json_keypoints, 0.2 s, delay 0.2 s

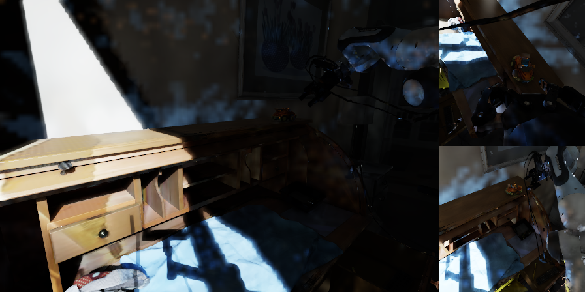R 703 -308 700, 56 44 -70, 80 -53 30, 88. Camera 170 671 722, 75 -63 -22, -65 -76 -1
{"arm": {"points": [635.9, -360.8, 784.1, 659.8, -279.0, 683.7, 745.9, -336.0, 716.1]}}

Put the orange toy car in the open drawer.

{"arm": {"points": [667.2, -348.3, 765.7, 689.6, -261.1, 669.5, 776.4, -320.1, 697.6]}}
